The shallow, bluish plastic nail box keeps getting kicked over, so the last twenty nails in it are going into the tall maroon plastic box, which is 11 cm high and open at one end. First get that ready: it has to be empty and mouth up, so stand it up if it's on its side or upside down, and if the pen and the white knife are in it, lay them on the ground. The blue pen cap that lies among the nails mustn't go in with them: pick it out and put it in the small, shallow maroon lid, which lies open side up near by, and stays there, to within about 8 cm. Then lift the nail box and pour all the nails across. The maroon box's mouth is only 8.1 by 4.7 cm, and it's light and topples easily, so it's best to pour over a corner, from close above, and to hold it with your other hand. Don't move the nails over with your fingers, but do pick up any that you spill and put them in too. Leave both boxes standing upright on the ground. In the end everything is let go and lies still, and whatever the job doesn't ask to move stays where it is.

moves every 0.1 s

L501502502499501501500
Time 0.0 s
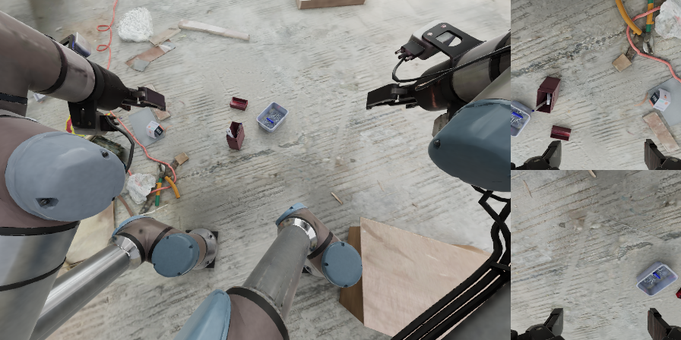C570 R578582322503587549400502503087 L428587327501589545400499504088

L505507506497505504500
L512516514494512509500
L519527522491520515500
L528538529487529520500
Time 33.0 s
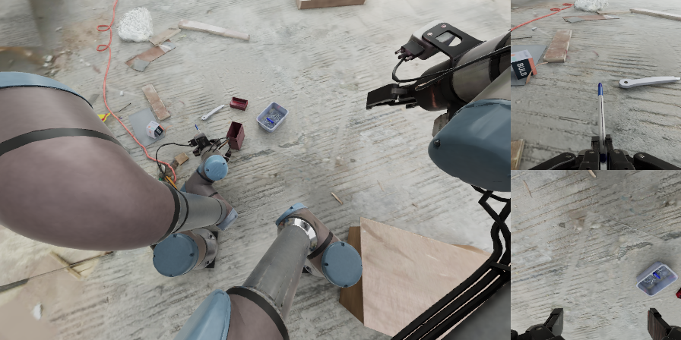C570 R578582322503587549400502503087 L436675350461563568587500550007

L499512499
L499511499
L499510499
L499509499
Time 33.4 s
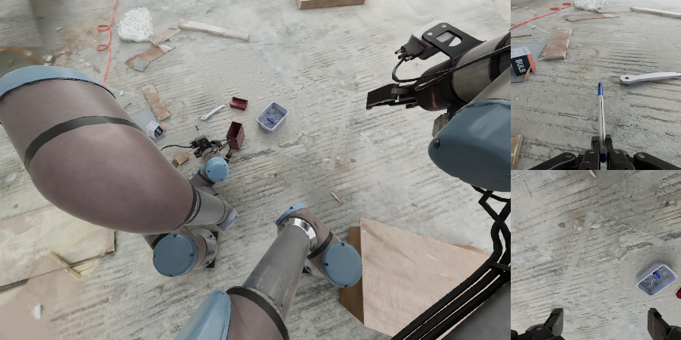C570 R578582322503587549400502503087 L436678350461562568587500550007

L499508500
L500507500
L500507500
L500506499
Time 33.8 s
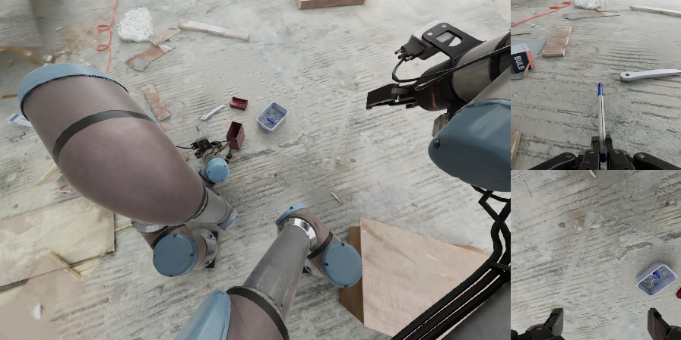C570 R578582322503587549400502503087 L436680350461562568587500550007

L500505500
L500505500
L500504500
L500504500
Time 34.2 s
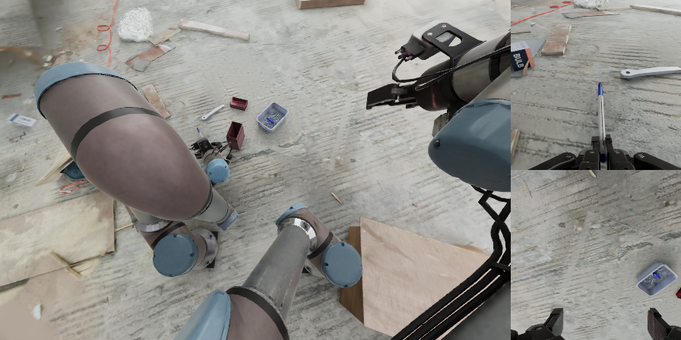C570 R578582322503587549400502503087 L436681350461562568587501550007

L500504500
L500504500
L500504500
L500503500
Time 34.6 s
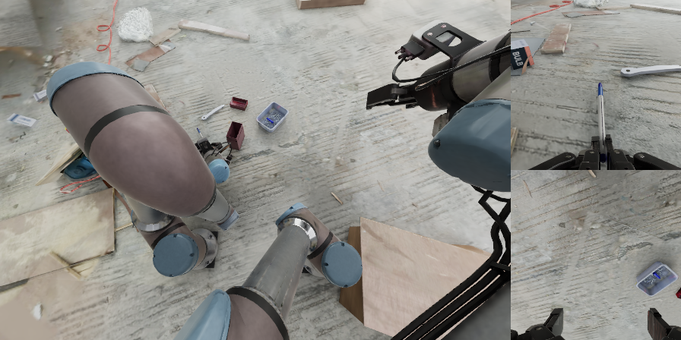C570 R578582322503587549400502503087 L436682350461562568587501550007

L500503500
L500503500
L499503500
L499503499
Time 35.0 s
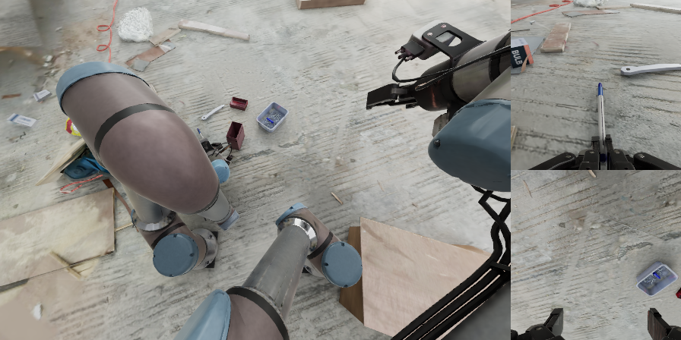C570 R578582322503587549400502503087 L436683350461562568587501550007

L499502499
hold
hold
hold
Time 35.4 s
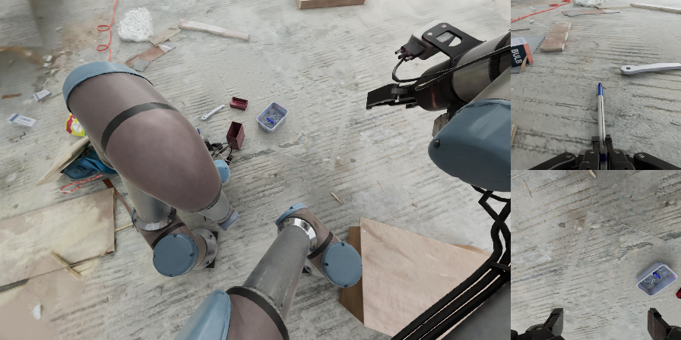C570 R578582322503587549400502503087 L436684350461562568587500550007

hold
L500499500501500500540
L500499500501501500540
L501488500500501500540
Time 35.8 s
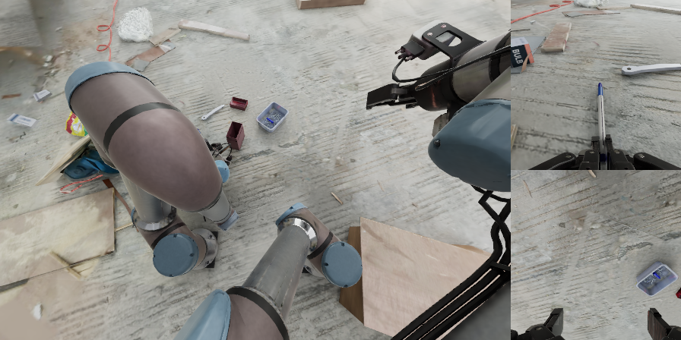C570 R578582322503587549400502503087 L435683350461562568587500550014

L502476501500502500540
L506459502496508499540
L509445503493513497540
L515436504491520496540
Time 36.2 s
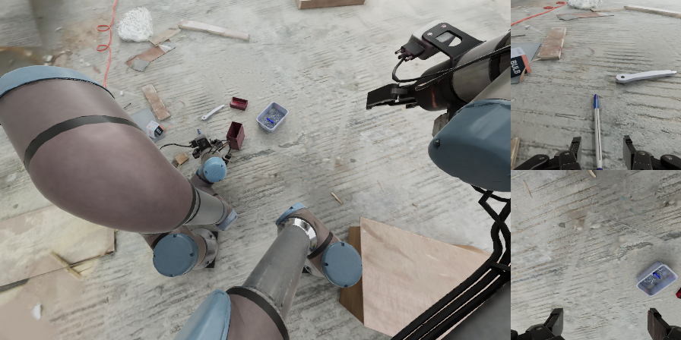C570 R578582322503587549400502503087 L437675350465564569589501545054

L522430504490525495540
L533437504494529497528
L542444504497531498514
L541459503501528499500
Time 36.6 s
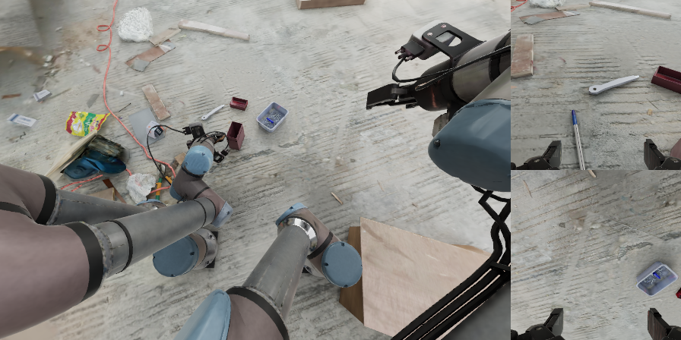C570 R578582322503587549400502503087 L444661351483569570597500524087

L537471502502523499500
L533480502503518499500
L530485502504515499500
L528488501504514500500
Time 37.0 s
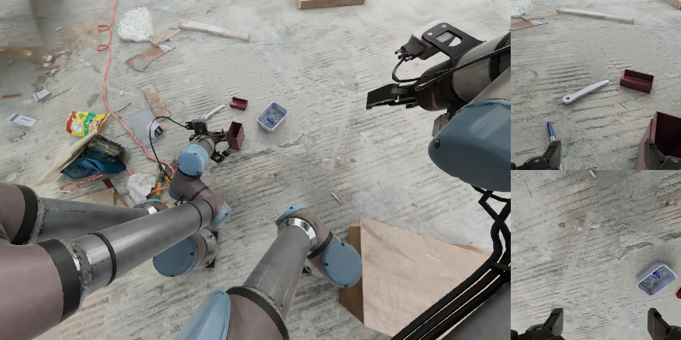C570 R578582322503587549400502503087 L452655352496567574600499507087

L522491501503511500500
L521493500503511500500
L521493501503511500500
L521493501503511500500
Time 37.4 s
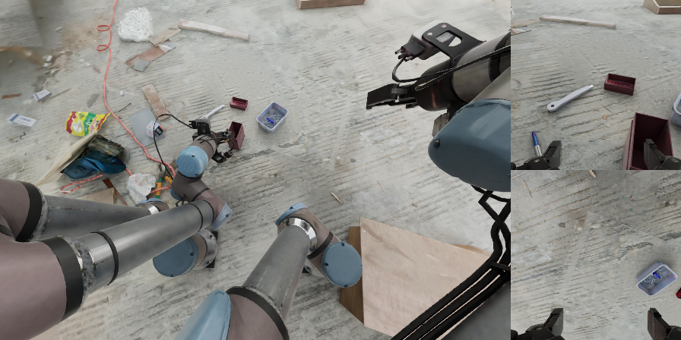C570 R578582322503587549400502503087 L457653352503565576600499497087

L521493501503511500500
L520494500502510500500
L519494500502509500500
L517495500502508500500
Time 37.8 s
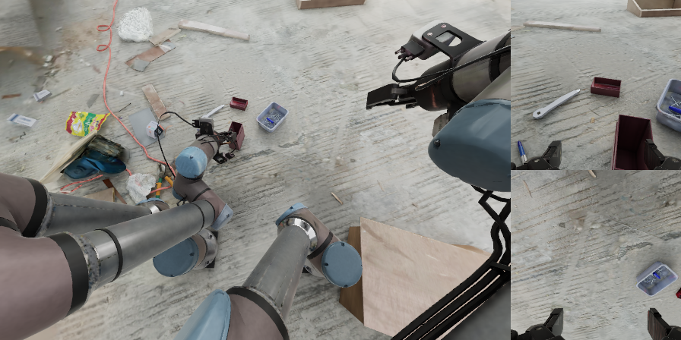C570 R578582322503587549400502503087 L462652352509564577599499489087

L515495501502507500500
L514495501502507500500
L513495501502506500500
L512495501501506500500
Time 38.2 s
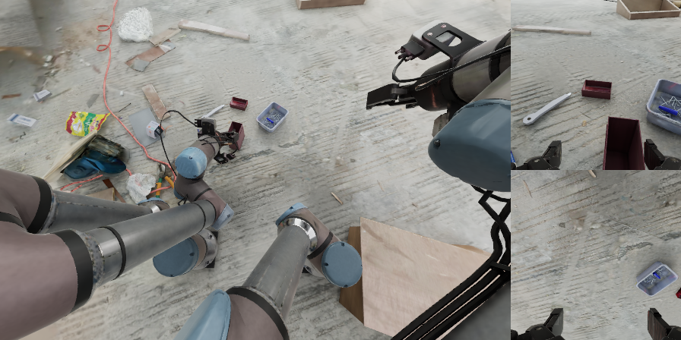C570 R578582322503587549400502503087 L465651352513562577599499483087

L511496501501505500500
L510496501501505500500
L509497501501504500500
L509497501501504500500
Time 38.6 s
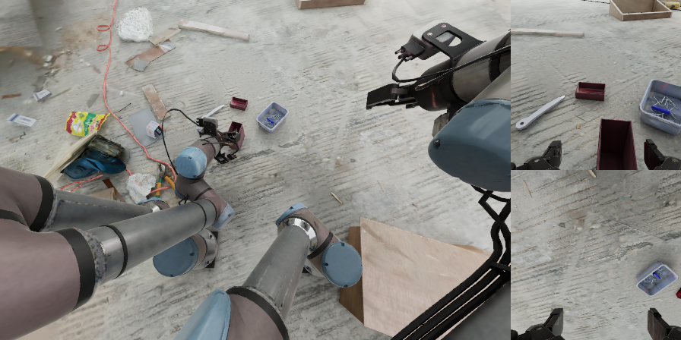C570 R578582322503587549400502503087 L467650352516562577598499480087

L508497501501503500500
L507497501501503500500
L507497501501503500500
L506497501
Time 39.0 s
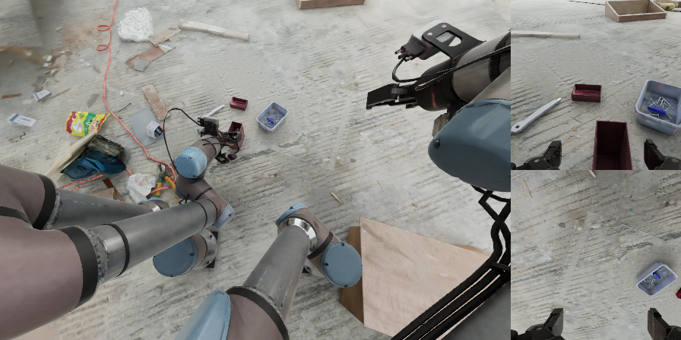C570 R578582322503587549400502503087 L469650352518561577597500477087

L506497501
L506498501501503500500
L505498501
L505498500
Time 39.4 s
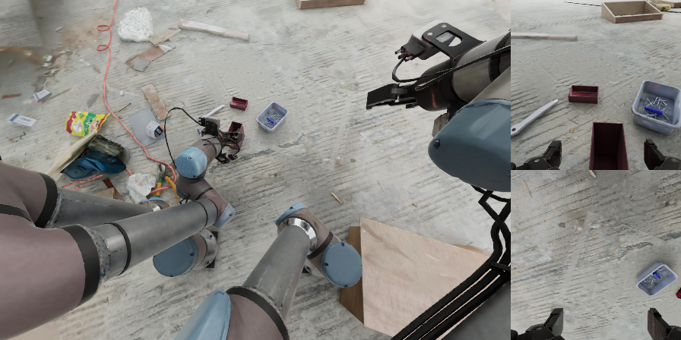C570 R578582322503587549400502503087 L470649352520561577597500475087

L505498500500502500500
L505497501500502500500
L505497501
L505497501501503500500
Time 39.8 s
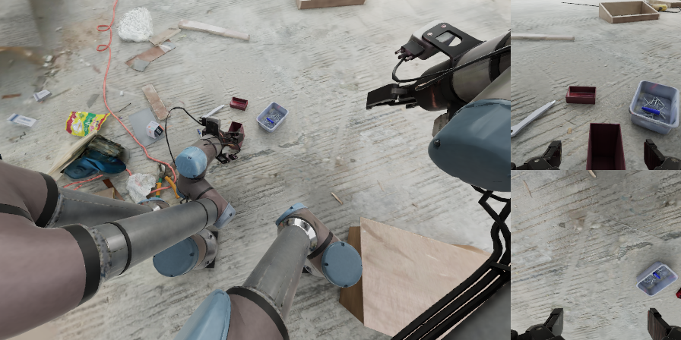C570 R578582322503587549400502503087 L471649352521561577597500474087

L505497501
L504498501
L502499501
hold
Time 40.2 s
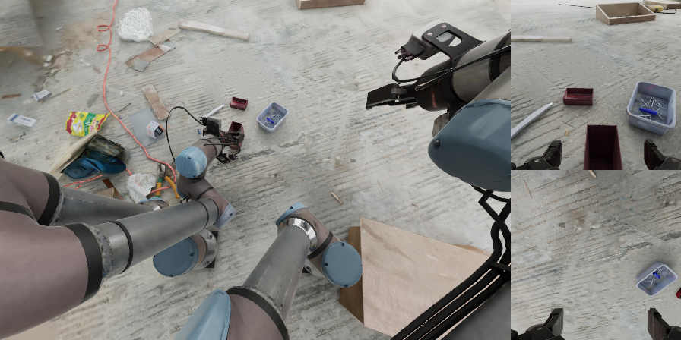C570 R578582322503587549400502503087 L472649352522560577596500472087

hold
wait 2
L501505500
L501511500
L501517500501500500500
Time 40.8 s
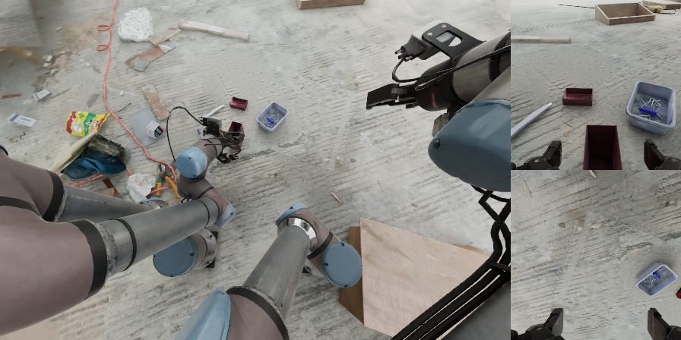C570 R578582322503587549400502503087 L472649352522560577596500472087

L500521500
L500523500502500499500
L500524500
L500524499
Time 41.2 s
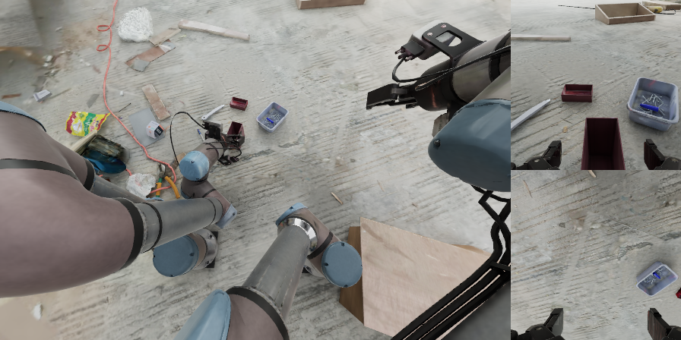C570 R578582322503587549400502503087 L472655353523559578596500472087

L500525499502501500500
L500524499
L501523499
L501522499502500500500
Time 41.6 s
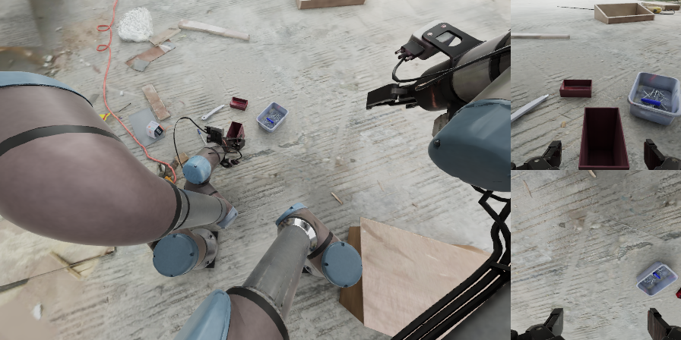C570 R578582322503587549400502503087 L472660353523557578596500471087

L501520499
L500518499
L500516499
L500514499501500499500
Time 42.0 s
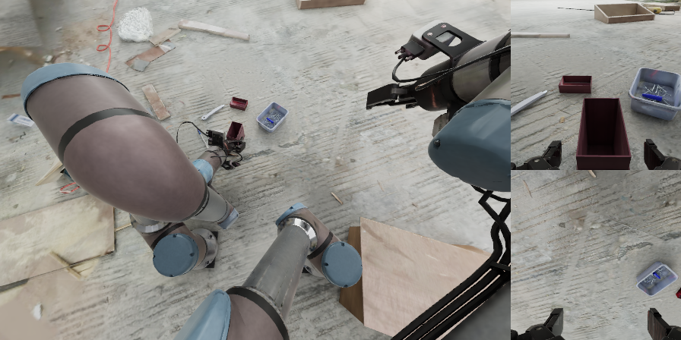C570 R578582322503587549400502503087 L472665353523556579596500472087

L500513499
L500512500
L500511500
L500510500
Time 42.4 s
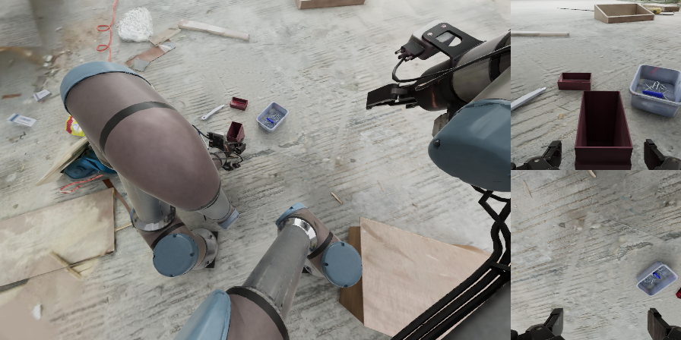C570 R578582322503587549400502503087 L473668353524556579596500471087

L500509500
L500508500501501500500
L500507500
L500506500
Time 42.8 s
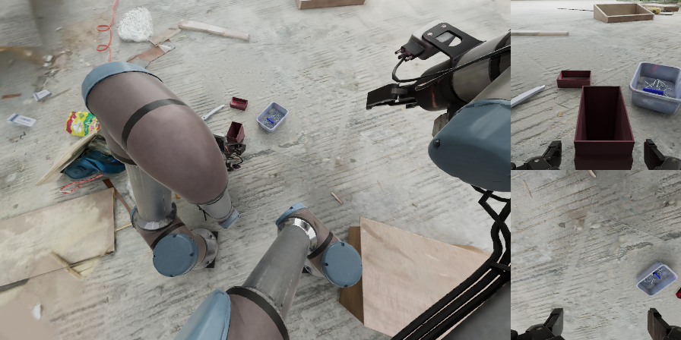C570 R578582322503587549400502503087 L473670353524555580596500471087

L500506500
L500505500
L500505500
L500505500
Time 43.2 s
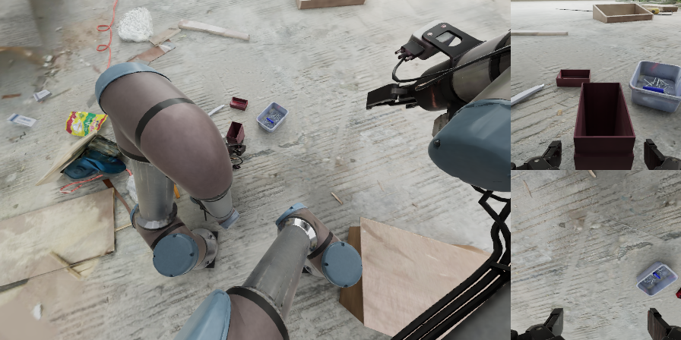C570 R578582322503587549400502503087 L473671353525555580596500471087

L500505500
L500504499
L500504499
L500504499
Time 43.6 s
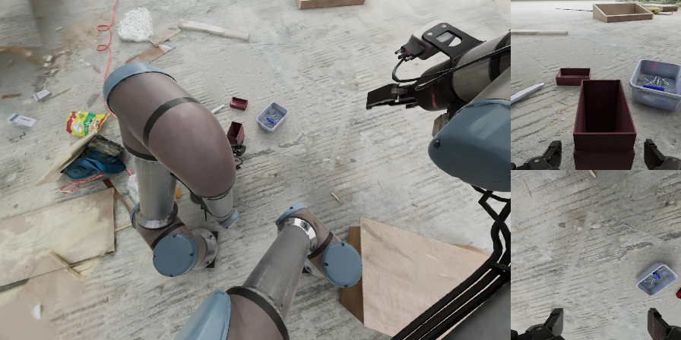C570 R578582322503587549400502503087 L473672353525555580596500471087

L500504500
L500504500
L501504500
L501504500
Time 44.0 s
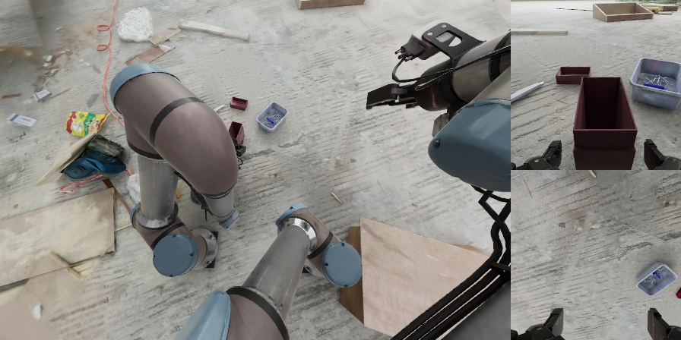C570 R578582322503587549400502503087 L472673353524555580596500471087

L501503500
hold
hold
hold
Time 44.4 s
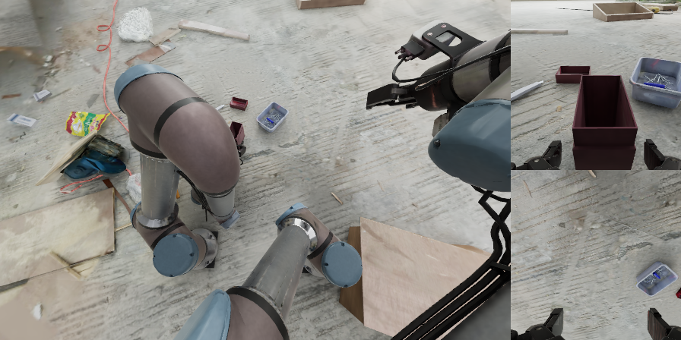C570 R578582322503587549400502503087 L473673353524555580596500471087

hold
L500500500501500500460
L500499500501500500460
L500499500501500500460
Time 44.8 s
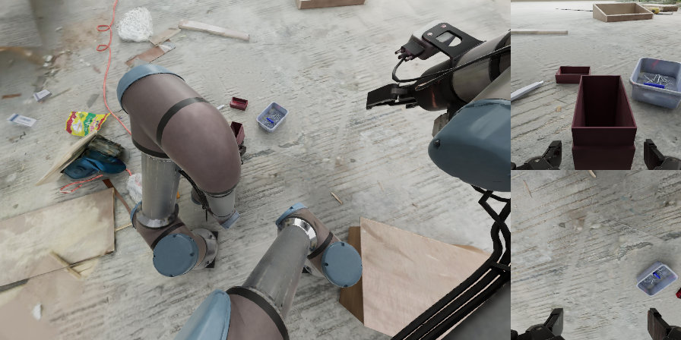C570 R578582322503587549400502503087 L473673353525555580596500471080

hold
L500499499500500500460
L499500499500500500460
L500497499500496500460
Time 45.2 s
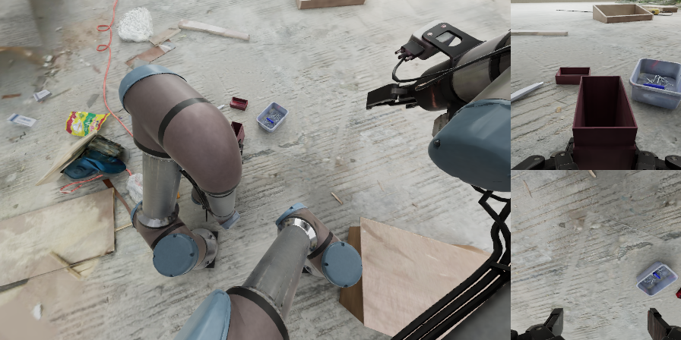C570 R578582322503587549400502503087 L473673353524554580596500471054

L501494498500492500460
L503493497500486500460
L505492496500481500490
L506493495500478500490
